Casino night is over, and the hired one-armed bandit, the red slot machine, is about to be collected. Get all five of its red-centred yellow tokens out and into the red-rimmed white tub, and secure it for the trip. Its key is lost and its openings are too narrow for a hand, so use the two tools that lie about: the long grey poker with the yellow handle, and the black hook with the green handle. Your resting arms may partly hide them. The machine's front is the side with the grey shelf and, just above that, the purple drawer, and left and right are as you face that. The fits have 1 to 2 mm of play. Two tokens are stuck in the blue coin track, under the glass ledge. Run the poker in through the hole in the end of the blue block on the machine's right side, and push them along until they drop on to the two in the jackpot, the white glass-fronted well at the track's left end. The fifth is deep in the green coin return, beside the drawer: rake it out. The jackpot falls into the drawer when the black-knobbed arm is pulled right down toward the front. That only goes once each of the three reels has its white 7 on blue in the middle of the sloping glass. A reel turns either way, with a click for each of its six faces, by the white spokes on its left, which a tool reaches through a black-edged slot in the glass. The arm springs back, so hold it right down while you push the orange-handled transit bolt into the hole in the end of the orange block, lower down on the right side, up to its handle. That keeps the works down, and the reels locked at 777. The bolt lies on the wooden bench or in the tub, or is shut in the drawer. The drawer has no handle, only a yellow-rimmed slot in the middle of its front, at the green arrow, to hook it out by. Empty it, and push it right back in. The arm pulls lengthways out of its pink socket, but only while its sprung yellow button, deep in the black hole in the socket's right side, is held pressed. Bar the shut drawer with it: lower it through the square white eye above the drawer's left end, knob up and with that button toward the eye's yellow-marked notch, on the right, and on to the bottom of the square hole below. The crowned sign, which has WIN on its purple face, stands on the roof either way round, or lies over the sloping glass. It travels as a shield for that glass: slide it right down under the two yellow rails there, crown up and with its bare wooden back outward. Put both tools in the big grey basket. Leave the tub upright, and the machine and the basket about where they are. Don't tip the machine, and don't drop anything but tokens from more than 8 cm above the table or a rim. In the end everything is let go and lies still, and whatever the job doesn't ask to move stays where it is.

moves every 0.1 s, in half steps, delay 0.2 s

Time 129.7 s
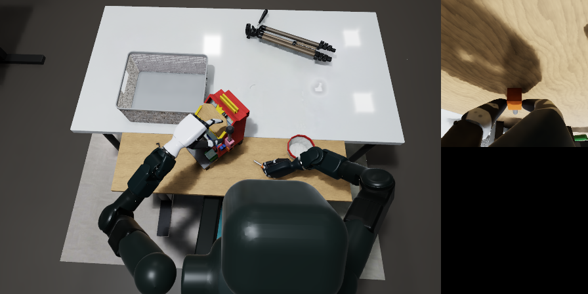C567 R542783351453581535442502419016e615710309 L496715359592528526499433574053e413737289

R499474498
R500446500
R499428503
R504418513
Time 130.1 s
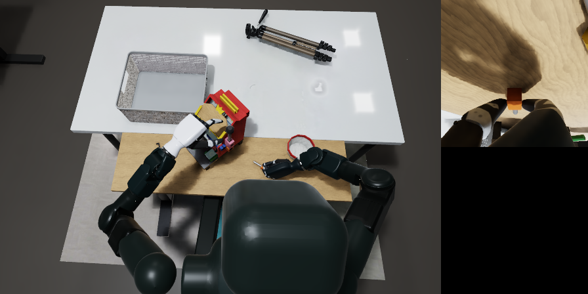C567 R542783350453581535442502418016e615710309 L496715359592528526499433574053e413737289

R504444513
R503472512
R504492507
R501496502
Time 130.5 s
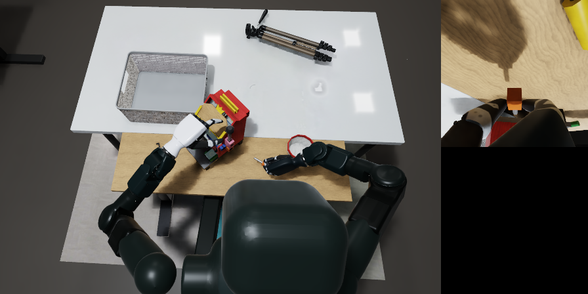C567 R541771350453581535443502418016e618702309 L496715359592528526499433574053e413737289

hold
hold
hold
hold
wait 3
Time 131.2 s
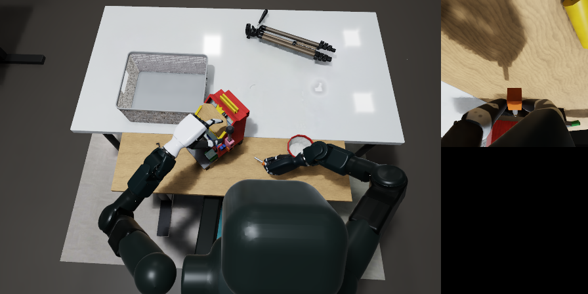C567 R541770350453581535442502418016e618701309 L496715359592528526499433574053e413737289

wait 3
R487492500490508512490 L515504504
R474484497482514522490 L528508507
R462482485479516526490 L537510508
R456486468476516525490 L537510508
R446482462476516523490 L536508509
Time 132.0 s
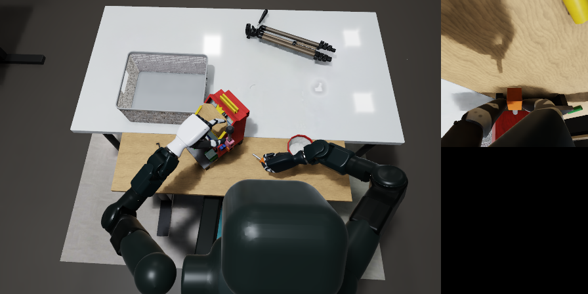C567 R538766352448579533437490423016e618702309 L500716360592528526499433575053e415738290

R445482460477516520490 L534506510
R458488469485508514490 L523504507
R464490480486508513490 L511500504
R462488494485512514490
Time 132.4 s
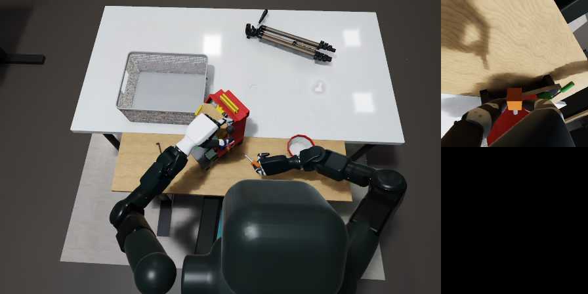C567 R529761347440575528431469434016e619706307 L506718362592528525500434575054e420740293

R462488494484510512490
R471496492488504508490
R478498500494500505490 L498500501501500502460
R482500509495502504490 L498500501501500502460
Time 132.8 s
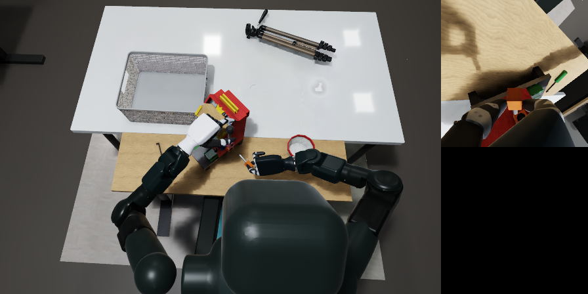C567 R523759346436573526429458443016e618708308 L507718362593528525500434575054e421741293

R481500511 L498498501500500500468e510508497
R482500509497500504490 L500498500500500500482e510510497
R484498508497500504490 L500498500502500499482
R485498510497500504490 L500498500502500499482
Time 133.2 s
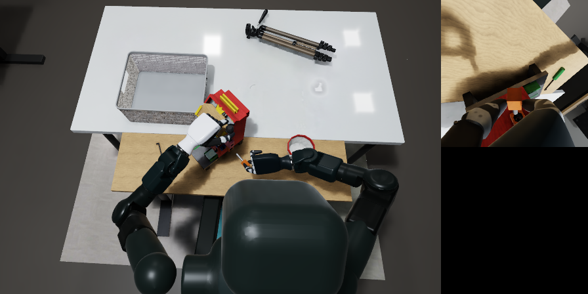C567 R521759347435572525429455446016e616710309 L507718362592529525500434575023e422741294

R484498508497500504490
R487498504
R491496500
R496498500
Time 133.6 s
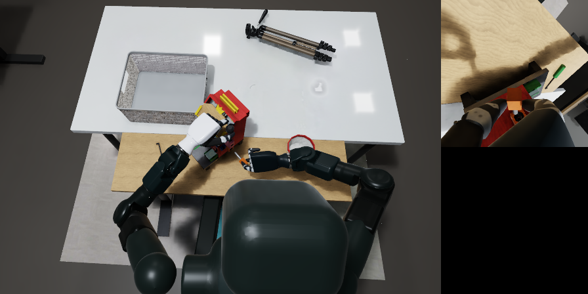C567 R519759349434571524429453448016e614711310 L507718362592529525500434575023e423741293

R496498500
R496498500
R496498500
R496498500
R496498500
R495498498
R496498497
R496498497
R497498499
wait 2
R494496501 L489504492503500496490
R493496504498498501490 L478506482505500496490
R491496504 L472512478505500493490
R491496509498498501490 L471516476504500494490
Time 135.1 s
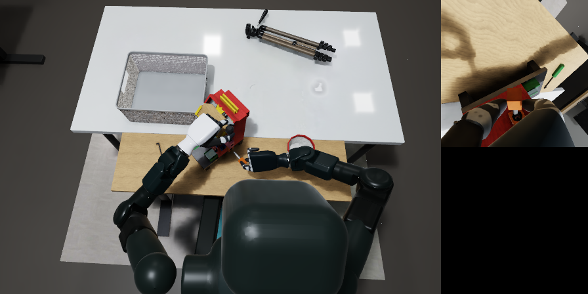C567 R518758349434571524430452447016e613711310 L507718362593528525500433574023e423742293

R493496504 L471522476504498494490
R495498503 L471524476504500494490
L473530477502500495490
L474532479500500496490
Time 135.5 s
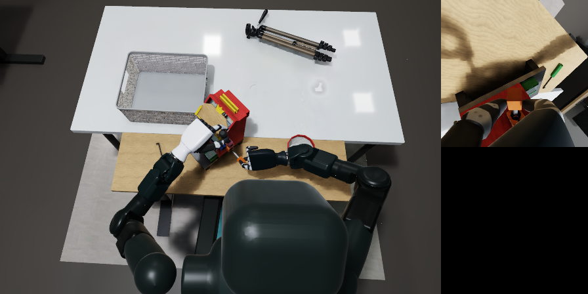C567 R517758350433571522431451447016e612711311 L501719357594520527495428570022e419745285

L475536481500500496490
L473538482502498495490
L476542483501498497490
L477546485498498496490e473492473
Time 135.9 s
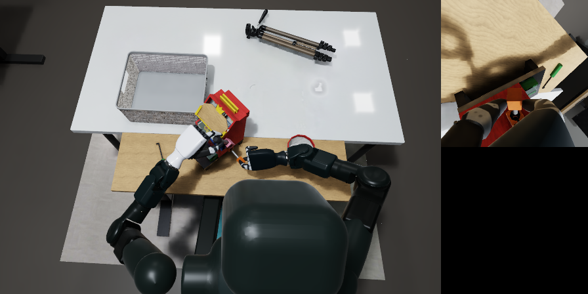C567 R517758350433571522431451447016e612711311 L497721354595513528491425566020e417746278

L478550486498498496490e469486477
L478554486498500501490
L481554489498500501490
L483552493496498500487
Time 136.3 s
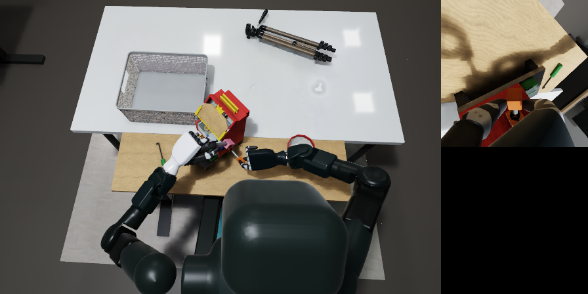C567 R516758350433571522431451447016e611711312 L493725350596505528486423562018e414746273

L487546495494498501489e476482496
L490542498495498503490e470474503
L490542498495498507490
L491540500495498504490
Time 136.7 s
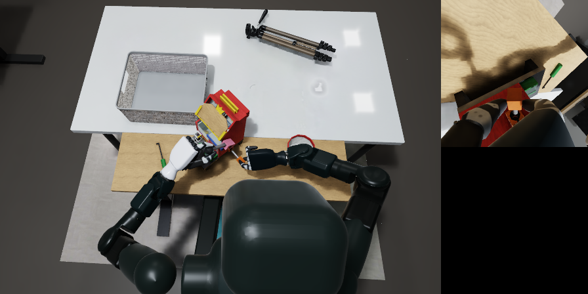C567 R516758350433571522431451447016e611711312 L491729348596501528483422560015e412745271

L490540498e482484504
L488540499495498503490e479480508
L489540501495498504490
L492536502494498505490
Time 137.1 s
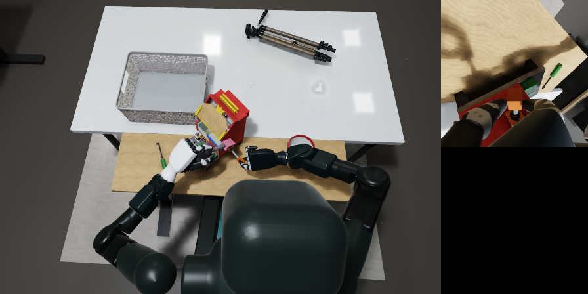C567 R516758350433571522431451447016e611711312 L490731347596499528482421559014e409743272

L493534504492498506490e491492500
L493534504492498506490e491492500
L493534504492496506491
L493534504492496506491
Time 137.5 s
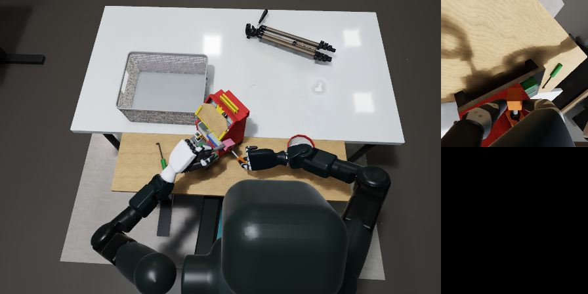C567 R516758350433571522431451447016e611711312 L490731347596498527482421558014e408741273

L493534504492496506491
L493534504492496506491
L493534504492496506491
L493534504492496506491
L493534504492496506491
L493536504492496506491
L493534504492496506491
L493534504492496506491
R498500505 L493534504492496506491
R496498511 L493534504492496506491
R493498512 L493534504492496506491
R488498512 L493534504492496506491
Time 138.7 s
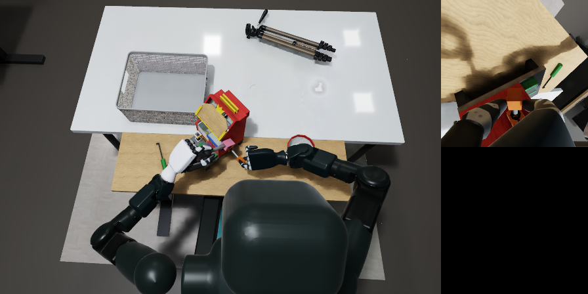C567 R516758351433571522431451447016e611711312 L490731347596498527482421558014e408741273

R490500507 L493534504492496506491
R490500507 L493534504492496506491
R491500509 L493534504492496506491
R493500508 L493534504492496506491
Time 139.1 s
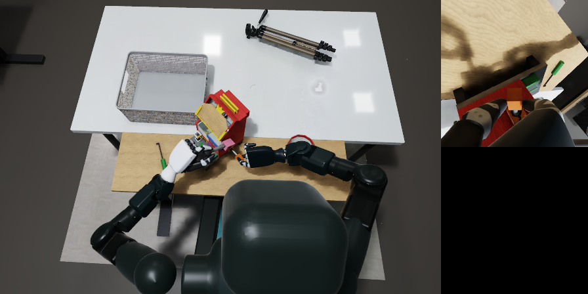C567 R515758353433571522431451447016e609711313 L490731347596498527482421558014e408741273

R495500504 L493536504492496506491
L493534504492496506491
L493534504492496506491
L493534504492496506491
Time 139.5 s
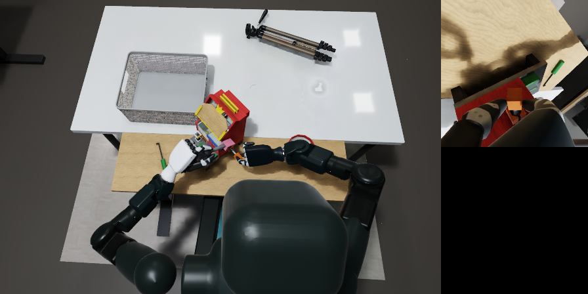C567 R514758354433571522431451447016e608711314 L490731347596498527482421558014e408741273

L493534504492496506491
L493536504492496506491
L493534504492496506491
L493534504492496506491
L493534504492496506491
L493534504492496506491
L493534504492496506491
L493534504492496506491
L491536504492496506491
R495500507 L491536504492496506491
R487500515 L493534504492496506491
R485500519 L493534504492496506491
R485500519 L493534504492496506491
R490500512 L493534504492496506491
R490500512 L493536504492496506491
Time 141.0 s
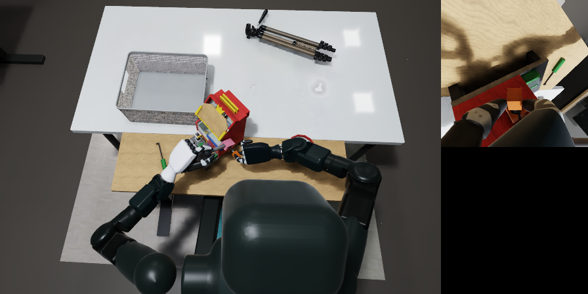C567 R512758356433571522431451447016e605711315 L490731347596497527482421558014e408741273

R490500512 L493534504492498506491
R492500511 L493534504492496506491
R493500508 L493534504492496506491
R494500510 L493536504492496506491
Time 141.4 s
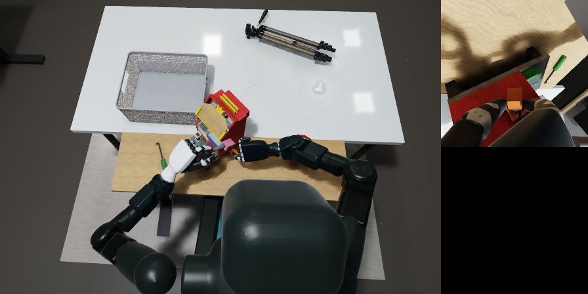C567 R510758359433571522431451447016e603711317 L490731347596497527482421558014e408741273

R495500507 L493534504492496506491
R497500504 L493536504492496506491
R498500501 L493536504492496506491
R500500500 L493534504492496506491
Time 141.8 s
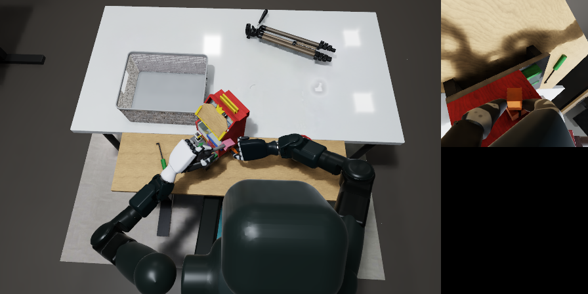C567 R509758359433571521431451447016e602711317 L490731347596497527481421558014e408741273

L493534504493496508491
L493536504493496508491
L493534504493496508491
L493534504492496506491
L493536504492496506491
L493534504493498508491
L493534504493498508491
L493536504492496506491
L493536504492496506491
L493534504492496506491
L493534504493496508491
L493536504493496508491
L493536504492496506491
L494526505491496509491
L495518504491498509491
L496510506491498509491
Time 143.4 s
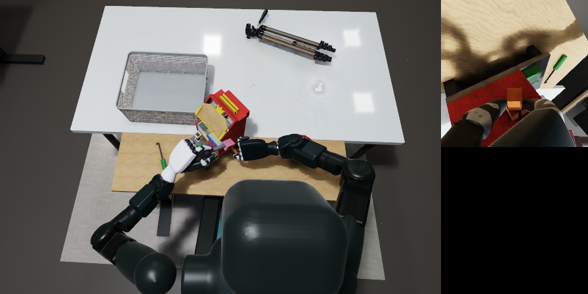C567 R509758359433571521431451447016e602711317 L490731347596497527481421558014e408741273

L497502508493498508491e477470516
L499496507492498506491e475466521
L499490507495498507491
L498492505
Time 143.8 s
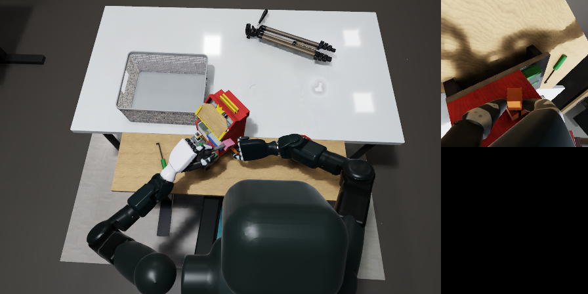C567 R509758359433571522431451447016e602711317 L490730347596502528484422561013e405738275

L495498504
R500500500500500500521 L495500504499498498540
R500500500500500500521 L495502504497500499540
R500500500500500500511 L497504504498500501535
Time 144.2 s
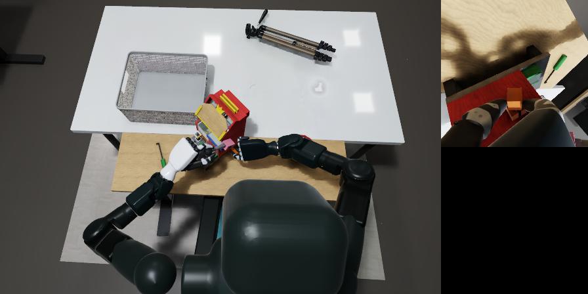C567 R509758359433571522431451447016e602711317 L491730347596505528486423562017e403736276

L496502502498500501517
L498502501500500500509
hold
hold
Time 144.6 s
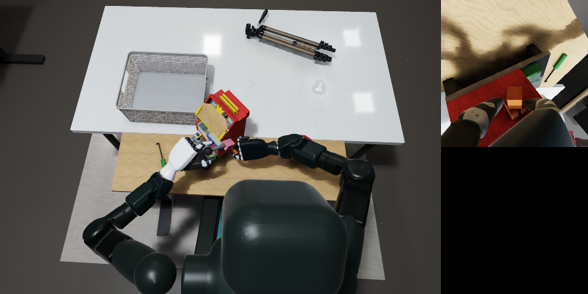C567 R509758360433571522431451447025e602711317 L490730348596505528486423562053e403736276

hold
R515486495 L479498494
R530470492 L459494489
R525474497 L466498494
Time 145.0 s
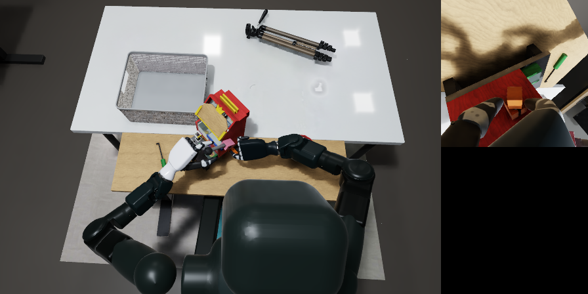C567 R509758359433571522431451447025e602711317 L490730348596505527486423562053e403735276

R528476502 L468502493
R527476496 L469498491e471466496
R528474498e524468495 L465500492e470460497
R521482501e515472499 L480504496
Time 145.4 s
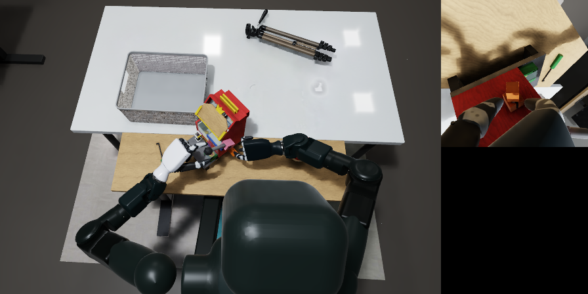C567 R513753358433571521431451447025e606708316 L484729346596504527486423562053e399732274

R511490504 L483500497
R504492503 L482498495
L480500496
L481502498e484472503
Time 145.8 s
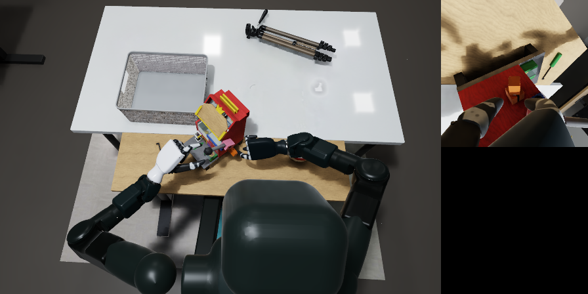C567 R516751358433571522431451447025e609705316 L480728345596505527486423562053e395727273

L483502497e483468506
L484502499
L485500501
L492500502
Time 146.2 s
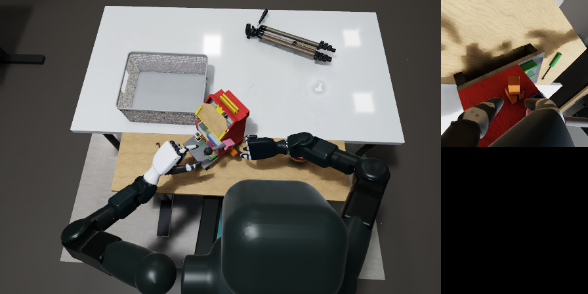C567 R516750358433571522431451447025e609705316 L477728343596504527486423562053e393723273

hold
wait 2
L491510509500506513500
L483518519503512530500
L476518527508514539496
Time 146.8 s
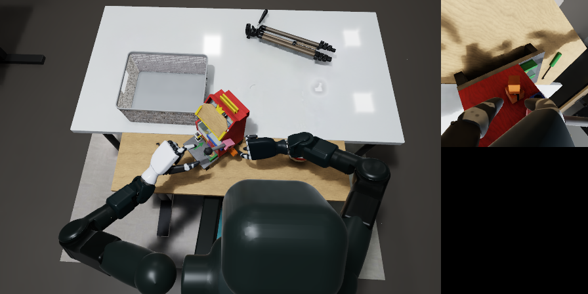C567 R516750358433571522431451447025e609704316 L475729343596506527488423562053e392721274

L476512529509514538500
L477514527511514537500e490420554
L475518526512514539500e493400563
L472516525516514541500
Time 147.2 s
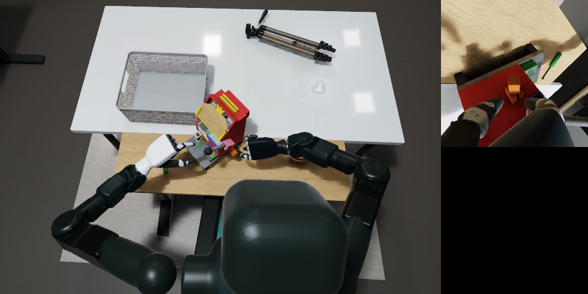C567 R516750358433571522431451447025e609704316 L471733347595527518511421560053e390712280

L472510525517512540500
L472512520518510536493
L472518516518510536493e502450521
L470522512516508537493e501452515
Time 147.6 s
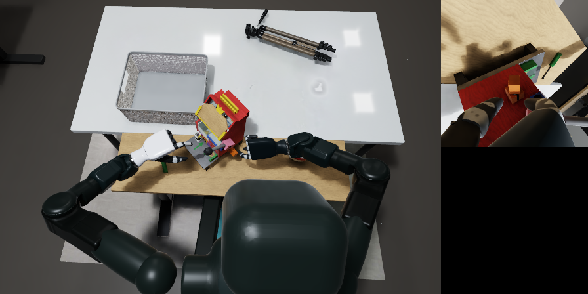C567 R516750358433571522431451447025e609704316 L466738351586550513537423551053e389697289

L468520511518506538500
L467520509522502536495
L467526505519500535500
L469530500518500536495e495468494
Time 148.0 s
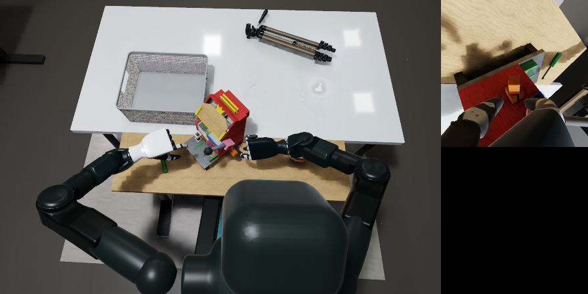C567 R516750358433571522431451447025e609704316 L461742353573566515556429541045e389690291

L469530500519498535500e495468494
L470528499518498536500
L471528496518498536500
L473528495518498536494
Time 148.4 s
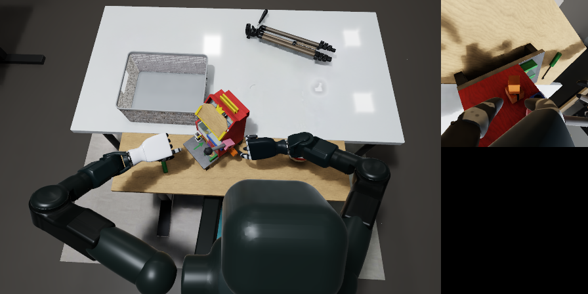C567 R516750358433571522431451447025e609704316 L454749353552581527575442532038e388685289

L477528493515496535494
L479528494515496535500
L479528494515498535500
L482530495514498533500
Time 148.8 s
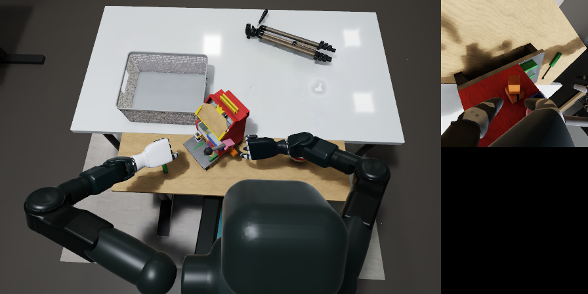C567 R516750358433571522431451447025e609704316 L449755353528588538587460529033e387683288

L483530497514498533500
L488530495512500534500
L490532494512500534500
L492532497512500534500
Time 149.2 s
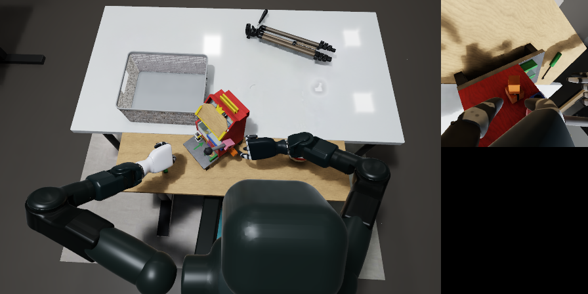C567 R516750358433571522431451447025e609704316 L443760353503588548594481528032e388684288

L494532496509500533500
L502522495505502520500
L505520496504502518500e510528511
L495520498507500523500e511530513
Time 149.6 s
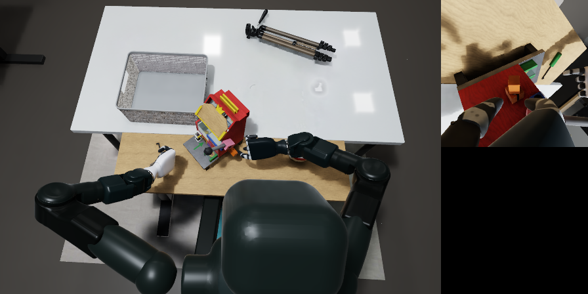C567 R516750358433571522431451447025e609704316 L441766353482582555596502529032e390687292

L500524496505502520500
L505516496501502511500
L501514497501502511500
L497512499504502513500
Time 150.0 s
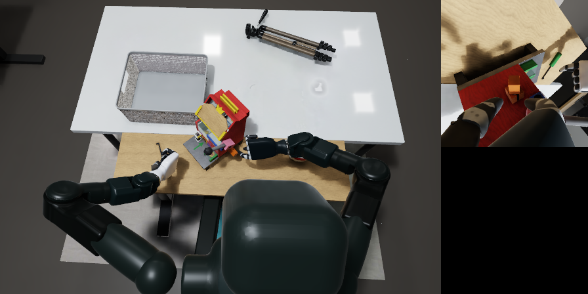C567 R516750358433571522431451447025e609704316 L439769353471576558595514529032e392692295

L497516499505502515500
L499518498503502516500
L501516497503502514500
L504508498502502508500
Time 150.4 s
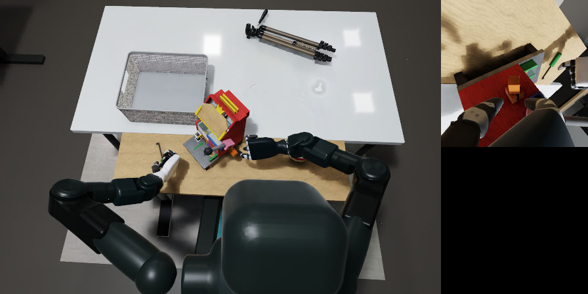C567 R516750358433571522431451447026e609704316 L438771353464571560593522529032e394694297

L504504498
hold
hold
L502516499
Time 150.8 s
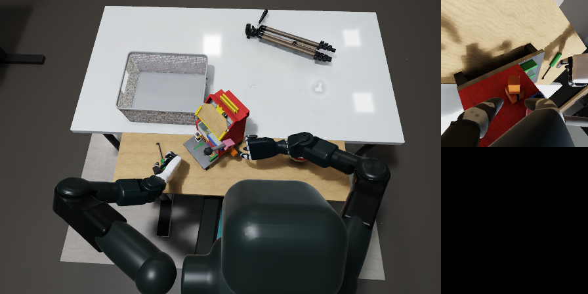C567 R516750358433571522431451447026e609704316 L438772352461569561592526529032e395696298

L501532497
L499542494
L501540493
L502534495
L504528498
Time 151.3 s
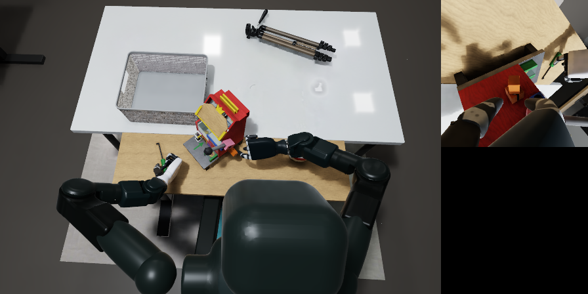C567 R516750358433571522431451447026e609704316 L438778352460568561592527529032e396700299

L504516498
L504506498
L503502501501500497470
L503502501501500497470
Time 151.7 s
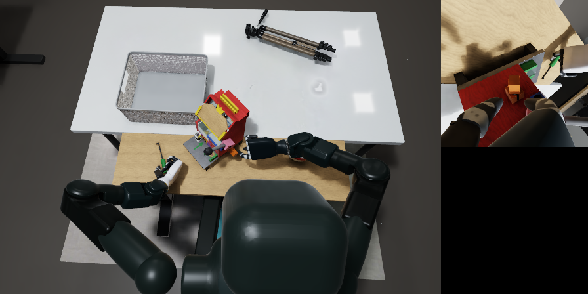C567 R516750358433571522431451447026e609704316 L438782352460568561592528529032e397703299

L504502498499500498487
L503500501499500498487
L503500501499500498487
L504472500
L503446501
L500426504
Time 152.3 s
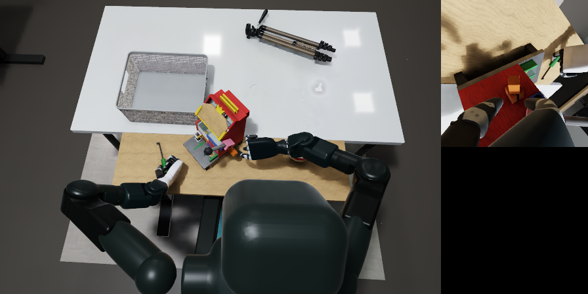C567 R516750358433571522431451447026e609704316 L438782352461569561592527529017e397702299

L496418511
L498446510
L499474507
L497492504
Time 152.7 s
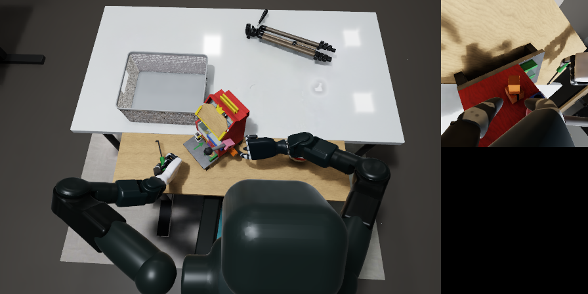C567 R516750358433571522431451447026e609704316 L439771351462570560592527528017e395695298

hold
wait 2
L508492489500514500490
L516482479499532498490
L520480468499540498490
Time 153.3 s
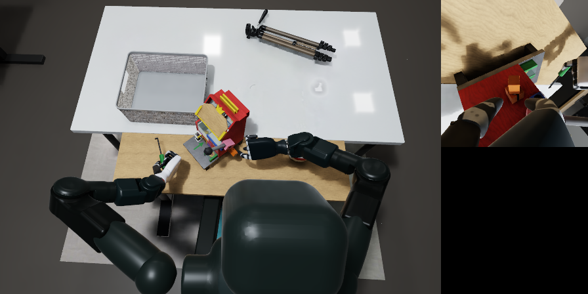C567 R516750358433571522431451447026e609704316 L439768352462569562593526527017e394693297

L515478466500538500490
L521484461498538501490
L524486457500538500490
L526490456499538498490
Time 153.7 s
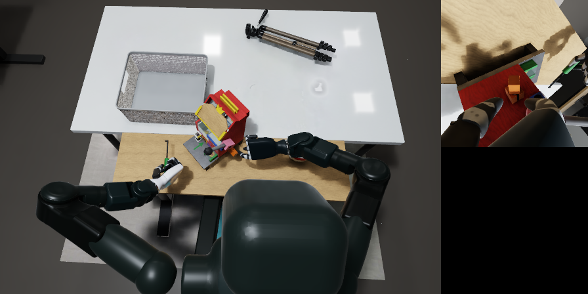C567 R516750358433571522431451447026e609704316 L444765345481570569597525500017e390687292

L526494456499538498490
L529496464502538499490
L531500467502538499490
L531504476502538499490
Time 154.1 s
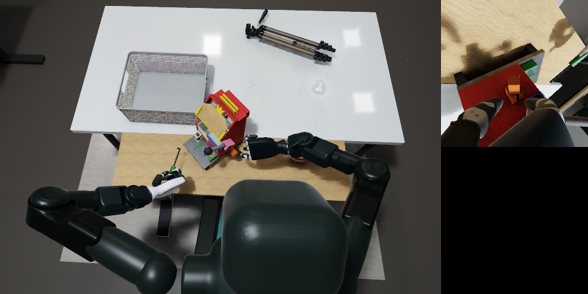C567 R516750358433571522431451447026e609704316 L450764337502570571593525473017e387684288

L526506485503538501490
L526508498504538500490
L528508507504536500490
L519506511504524500490
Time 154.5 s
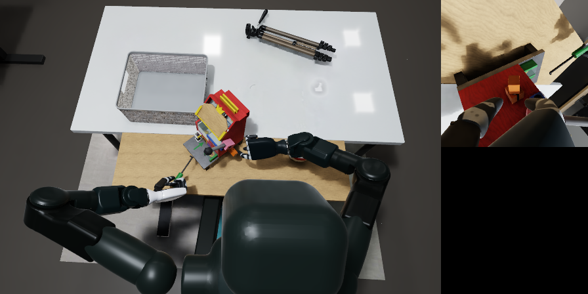C567 R516750358433571522431451447026e609704316 L455765331521569569582526449017e387683288

L517504512502512499490
L515506508502508499490
L517506507502506499490
L515508508502506499490
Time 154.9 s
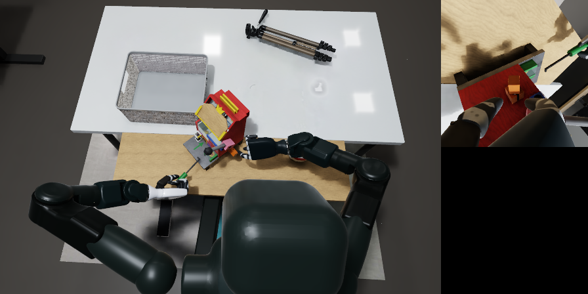C567 R516750358433571522431451447026e609704316 L458766333530568567574527439017e389684291

L515508508500506500490
L515508508500506500490
L512502505
L507500501
